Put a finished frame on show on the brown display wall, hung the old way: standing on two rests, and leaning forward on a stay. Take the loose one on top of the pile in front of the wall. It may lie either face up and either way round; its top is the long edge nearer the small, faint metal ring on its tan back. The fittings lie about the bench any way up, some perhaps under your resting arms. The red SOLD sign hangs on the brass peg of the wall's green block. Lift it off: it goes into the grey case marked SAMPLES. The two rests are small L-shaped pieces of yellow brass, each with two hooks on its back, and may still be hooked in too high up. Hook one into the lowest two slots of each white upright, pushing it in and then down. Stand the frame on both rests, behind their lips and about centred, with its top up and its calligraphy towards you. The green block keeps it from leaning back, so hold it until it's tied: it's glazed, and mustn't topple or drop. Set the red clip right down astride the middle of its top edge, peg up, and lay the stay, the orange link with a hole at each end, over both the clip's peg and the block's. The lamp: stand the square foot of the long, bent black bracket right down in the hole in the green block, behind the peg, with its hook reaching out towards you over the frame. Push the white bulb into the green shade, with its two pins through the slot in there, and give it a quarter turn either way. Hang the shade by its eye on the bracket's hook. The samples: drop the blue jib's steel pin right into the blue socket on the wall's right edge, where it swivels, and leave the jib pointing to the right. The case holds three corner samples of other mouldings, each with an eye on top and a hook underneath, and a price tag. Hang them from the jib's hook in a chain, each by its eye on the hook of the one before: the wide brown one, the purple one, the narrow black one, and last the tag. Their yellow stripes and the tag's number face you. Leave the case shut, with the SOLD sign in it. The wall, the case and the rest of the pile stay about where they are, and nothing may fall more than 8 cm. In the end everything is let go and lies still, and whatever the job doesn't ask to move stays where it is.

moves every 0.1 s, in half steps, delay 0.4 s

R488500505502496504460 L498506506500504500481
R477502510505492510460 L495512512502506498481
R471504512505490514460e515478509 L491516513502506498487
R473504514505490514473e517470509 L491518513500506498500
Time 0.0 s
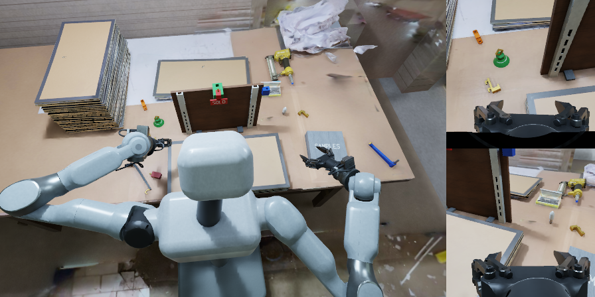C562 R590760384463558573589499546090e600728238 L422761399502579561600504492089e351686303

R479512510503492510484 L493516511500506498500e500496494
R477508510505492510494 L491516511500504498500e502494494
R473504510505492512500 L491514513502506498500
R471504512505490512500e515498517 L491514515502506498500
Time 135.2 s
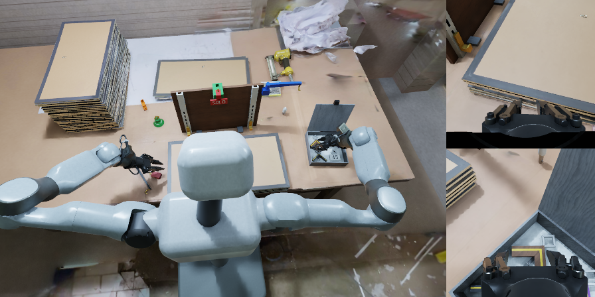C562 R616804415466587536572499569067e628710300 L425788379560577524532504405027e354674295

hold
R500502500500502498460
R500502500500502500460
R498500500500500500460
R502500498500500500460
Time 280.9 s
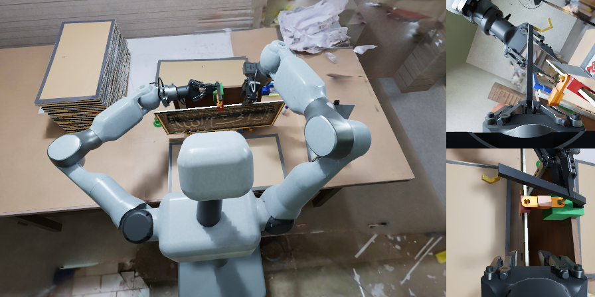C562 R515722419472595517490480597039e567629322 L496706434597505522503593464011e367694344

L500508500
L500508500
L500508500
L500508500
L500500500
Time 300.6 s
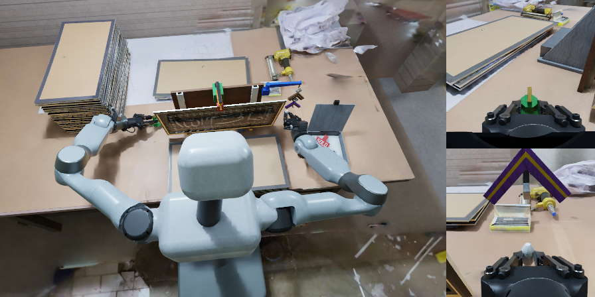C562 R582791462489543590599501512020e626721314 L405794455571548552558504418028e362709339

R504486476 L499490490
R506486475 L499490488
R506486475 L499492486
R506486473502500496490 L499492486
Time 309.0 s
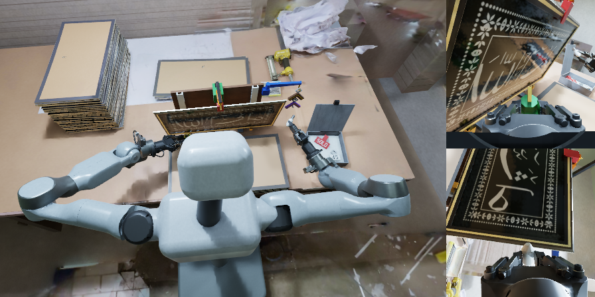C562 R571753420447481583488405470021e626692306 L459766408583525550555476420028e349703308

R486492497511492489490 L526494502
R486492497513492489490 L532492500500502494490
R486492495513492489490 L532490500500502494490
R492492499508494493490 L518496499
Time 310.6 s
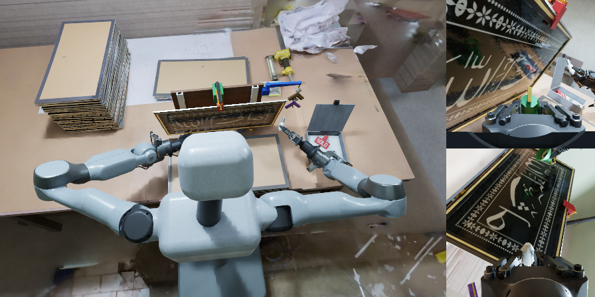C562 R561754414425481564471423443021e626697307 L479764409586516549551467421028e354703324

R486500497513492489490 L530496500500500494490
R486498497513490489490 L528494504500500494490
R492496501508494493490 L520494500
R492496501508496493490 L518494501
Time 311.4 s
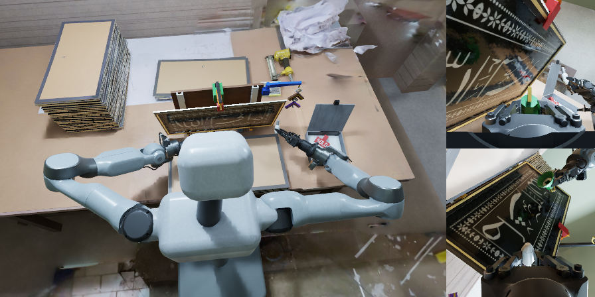C562 R556755412417485553467436431021e627701307 L488763409587511548548464420028e358704332

R492500501508496493490 L518496503500500496490
R488506497509492489490 L524494504
R488508497511490487490 L530494502500502494490
R488506499511492487490 L530492502500502494490
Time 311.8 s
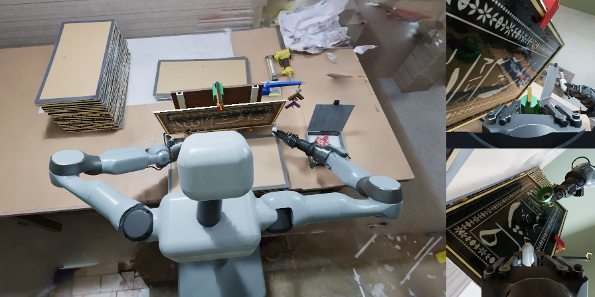C562 R553757410412489547467443425021e627703308 L494762409588508548547462420028e360706337

R492500503508496493490 L518496501
R492500501508494493490 L518492503500500496490
R490506497509492489490 L524494504
R488506499511492489490 L530494502500500494490
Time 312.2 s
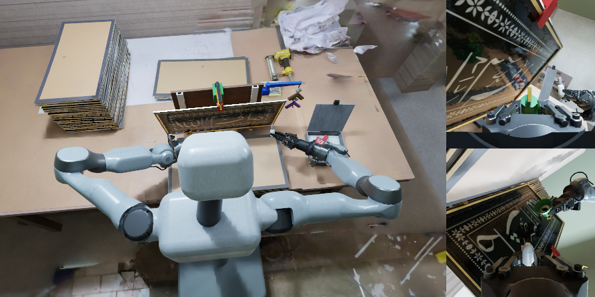C562 R550760408409493541467450420021e627704308 L499762410588506547546460421028e363707340

R488508499511492487490 L530492502500500494490
R492502503508494493490 L518496501
R492500503508494493490 L518494501500500496490
R490508499509492489490 L524494502500500494490
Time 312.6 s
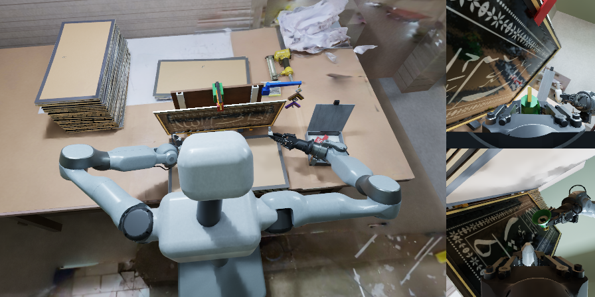C562 R548762407407498536468457416021e627705308 L503761410588504547545458421028e365708344

R490508499511492487490 L530494502
R490508499511492487490 L528494504500500494490
R492502503508496493490 L518494503
R492504505508496493490 L518496501
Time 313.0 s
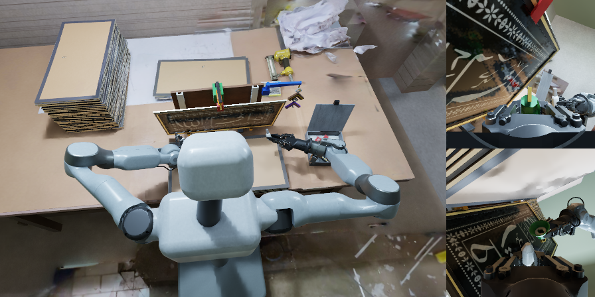C562 R546764405405503531470464412021e627706309 L508761410588502547543456421028e368710347

R492512501507494487490 L524492502502500496490
R492512501509492485490 L530492500500502494490
R490510501509492487490 L528496502500500494490
R492504505508496493490 L518494503
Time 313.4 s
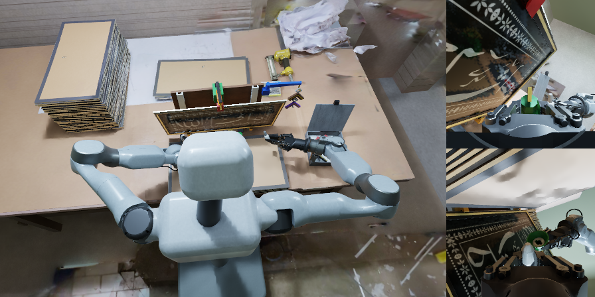C562 R545767404404509527472471408021e627707309 L513761410588500547542455421028e371712351

R494504502506496494490 L516496501
R494508500507496489490 L518494503500500498490
R492506503507496489490 L522492500
R494506502505494492490 L520494500500500496490
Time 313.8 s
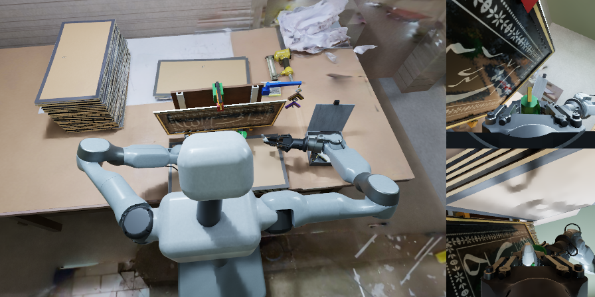C562 R544771404404517523474479406021e627708309 L518760410588497547540453421028e375714354

R496504504505496492490 L518494501
R494504502506496494490 L516496501500500496490
R494502502506496496490 L512494503
R492496505504498496490 L510496501
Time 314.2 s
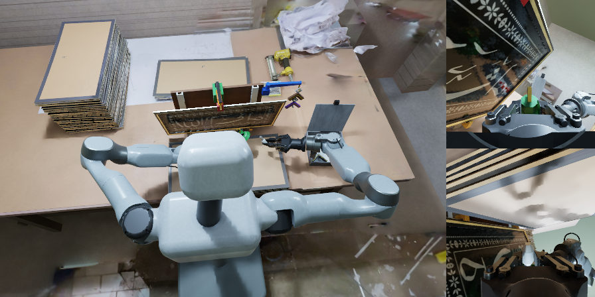C562 R543774403405523520476484404021e627708309 L522759410588496547540453421028e377715356

R490494507504500496490 L510494501
R490490505 L510496501500500496490
R492492505504498498490 L510496501
R494494504 L510496501
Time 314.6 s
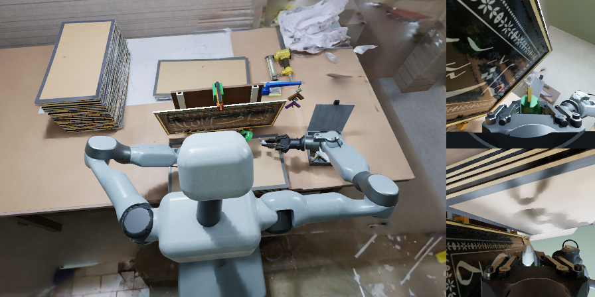C562 R542776403405527518478488403021e627709310 L525759409588495547539452421028e380716358

R492492507504498498490 L512492501
R490494505504498496490 L510494503
R490492507 L510494501500500496490
R490492505502498498490 L510496501
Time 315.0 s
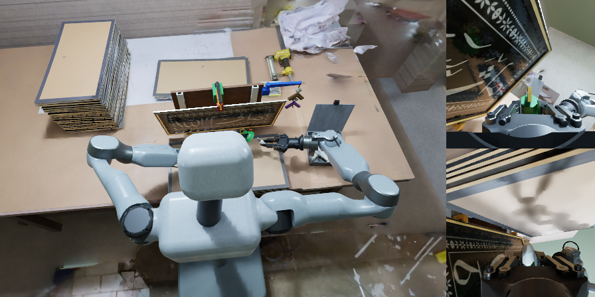C562 R540775403406529518479490403021e627709310 L527759409588494547538451422028e381717359

R490492507502498496490 L510496499
R488490507504498496490 L510494501
R490490505 L510494503
R494492504 L508494501
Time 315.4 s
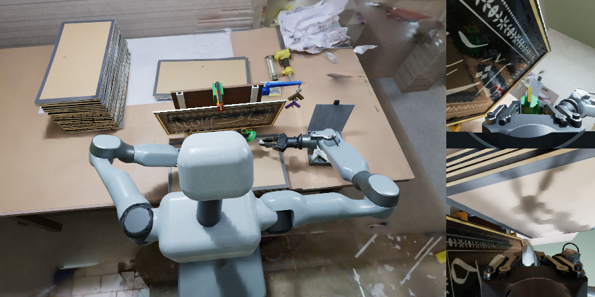C562 R539775403406531517480491402021e627709310 L528759409588493547538450422028e382718360

R498496504 L502496502
R498496506 L500496502
R498496504 L500496502
R498494504 L500496502
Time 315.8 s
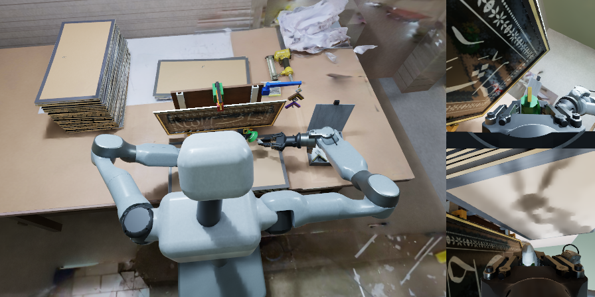C562 R537775403407533516481493402021e627709310 L530759409588493546537450422028e384718361

R500496504 L500496502
hold
hold
hold
hold
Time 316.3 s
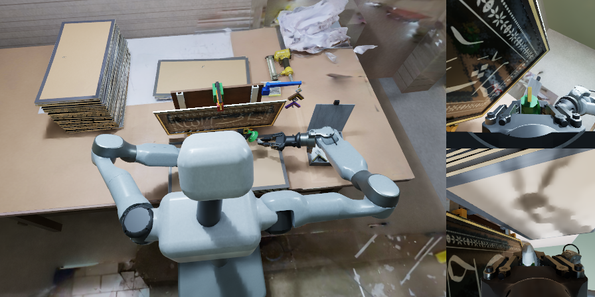C562 R537774403407533516481493402021e627709310 L531759409588493547537450422028e384719361

R496498502502500496490
R494498502504500494490
R494494502
hold
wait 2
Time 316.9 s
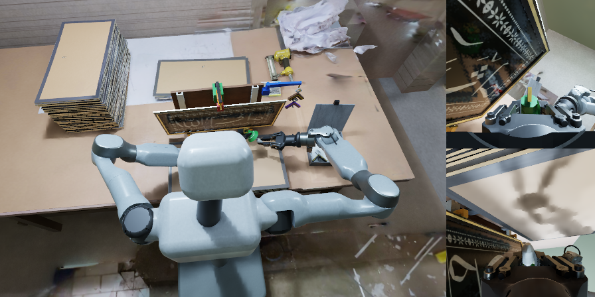C562 R537774404407534516480494402021e627709310 L531758409588493547537450422028e384719361

hold
R498496500
R496494500
R494492502
R494494502
R494494502
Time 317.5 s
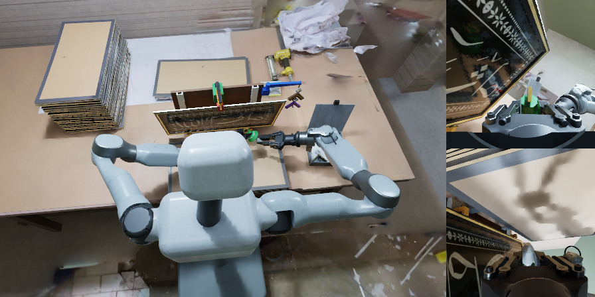C562 R536774404408535517480495402021e627709310 L531758409588493547537450422028e384719361

R492494501
R492492501
R492494501
R492494503
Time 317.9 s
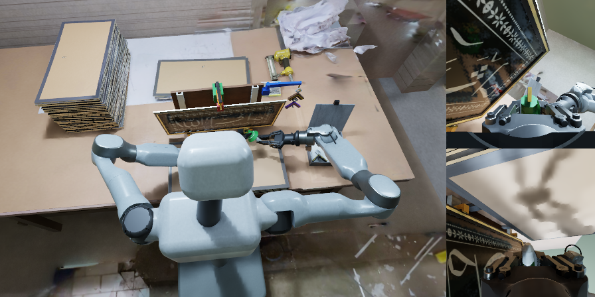C562 R535772405408535517480495402021e627709309 L531758409588493547537450422028e384719361

R492494503
R492492501
R492494501
R492494501
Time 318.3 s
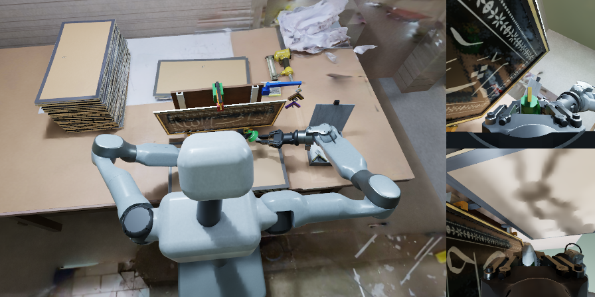C562 R534771405408535517480495402021e627709309 L531758409588493547537450422028e384719361

R492494503
R492492503
R492494501
R492494501
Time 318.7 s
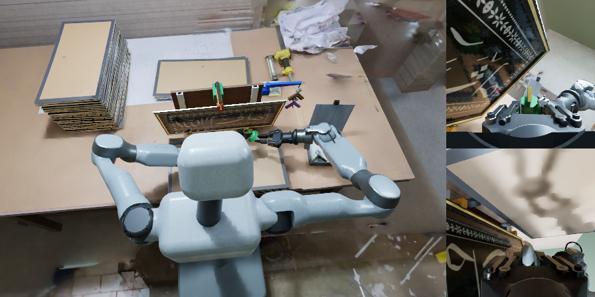C562 R533770405408535517480495402021e627709310 L531758409588493547537450422028e384719361

R492494503
R492492503
R492492503
R492492503
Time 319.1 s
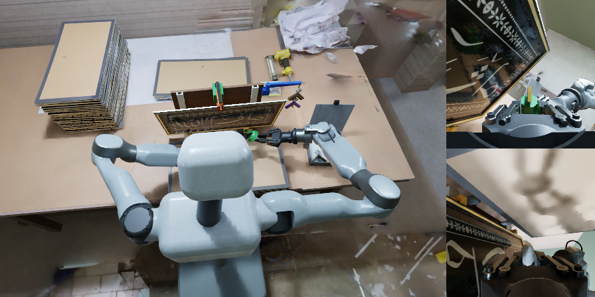C562 R532769405408535517480495402021e627709310 L531758409588492547537450422028e384719361

R490492503
R490490501
R488490501
R500500500500500500490 L504502496
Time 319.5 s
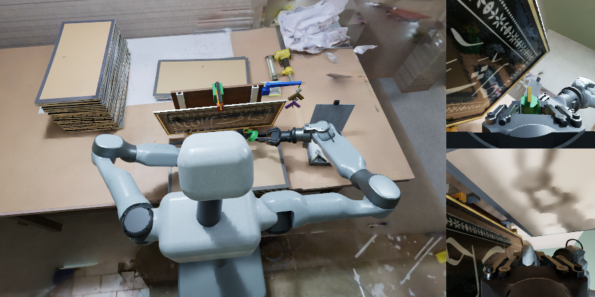C562 R531768406408535517480495402021e627709310 L530758410588492547537450422028e384719361

L504502496
L504502496
L504502496
R496496500 L504500496
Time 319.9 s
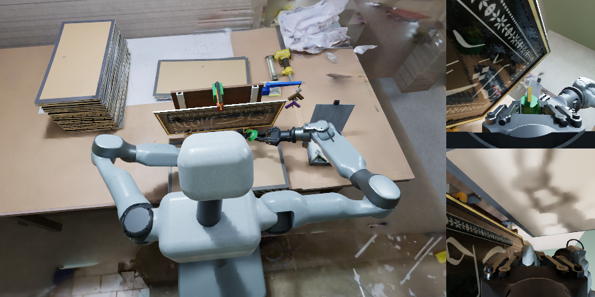C562 R531768406408536517480495402021e627709310 L530758410588492547537450422028e384719361

R492494503
R490490503
R488488503 L502500496
R500500500500500500490 L502500496
L504500496
L504500496
L502500496
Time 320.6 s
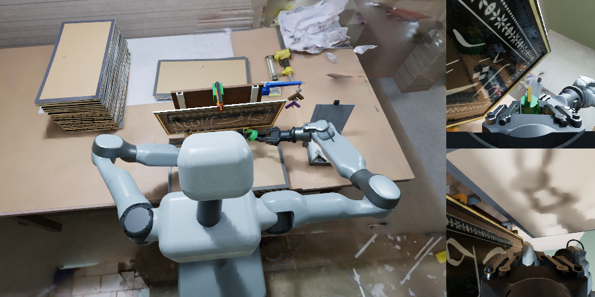C562 R531768406409537517479494402020e627709310 L530758410588492547538450422028e384719361

L502500496
R500496500 L502500496
R500496498 L502500496
R498494498 L502500496
R496492500
R492492503
R492490503
R490488503
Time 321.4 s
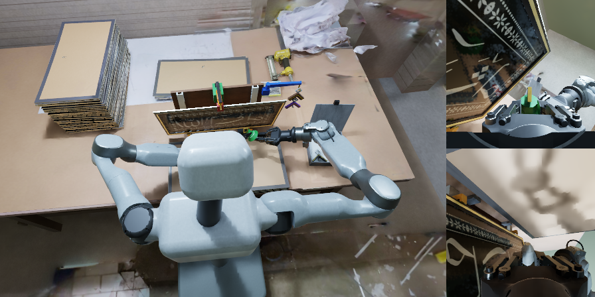C562 R531768406409537517480494402020e627709310 L530758410588492547537450422028e384719361

R488486503
R500500500500500500490
hold
hold
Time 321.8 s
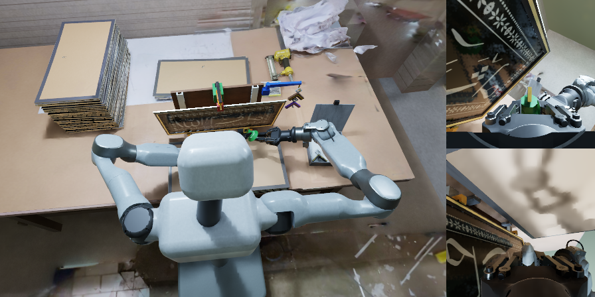C562 R531768406409538517479494402020e627709309 L530758410588492547537450422028e384719361

hold
hold
R502498498
R504496496
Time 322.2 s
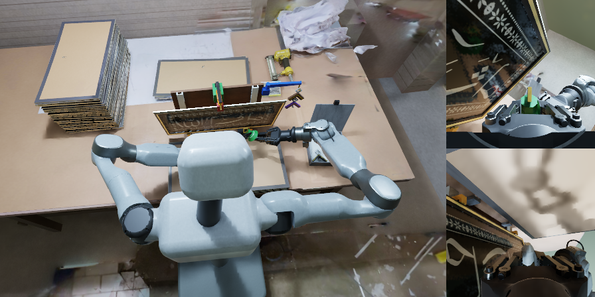C562 R531768406409538517479494402020e627709309 L530758410588492547537450422028e384719361

R502496498
hold
hold
hold
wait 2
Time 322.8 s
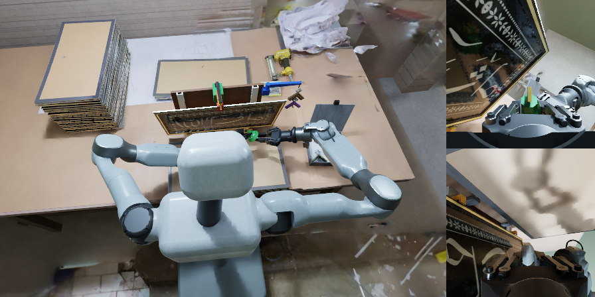C562 R531768405409538517479494402020e627708309 L531758409588492546537450422028e384719361

hold
hold
R502500500
R504504500
R504504500
R504504500
R504502500 L498502502
R504502500
R502502502
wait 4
R500502498
R498504496
R498504498
hold
hold
hold
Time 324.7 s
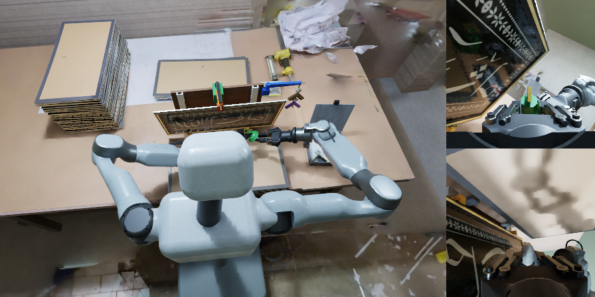C562 R532768405409538517479494402020e627708309 L531758409588492546537450422028e384719361

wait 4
R496502496
R494504494
R496504494
R498504494
R498502494
R498502494
